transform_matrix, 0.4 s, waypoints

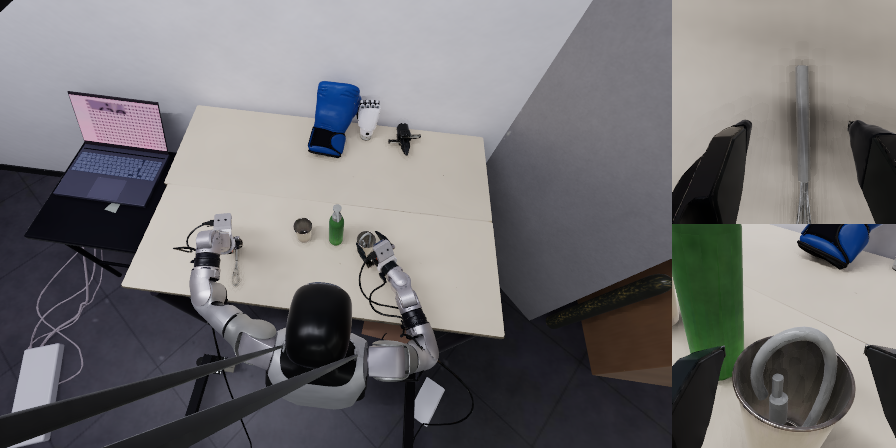R 371 -96 97, 80 58 -15, 60 -79 10, 68. L 325 339 51, 39 11 -91, 24 -97 -1, 48. Camera -96 -24 1053, 47 3 -88, 11 -99 2
right matrix: 0.064 0.601 0.796 0.371 0.173 -0.793 0.585 -0.096 0.983 0.100 -0.155 0.097; gripper: 0.068
left matrix: 0.887 0.242 0.393 0.325 0.217 -0.970 0.109 0.339 0.408 -0.011 -0.913 0.051; gripper: 0.048

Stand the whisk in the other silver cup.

right gripper: 0.075
left matrix: 0.887 0.243 0.392 0.330 0.217 -0.970 0.109 0.337 0.407 -0.012 -0.913 0.036; gripper: 0.036
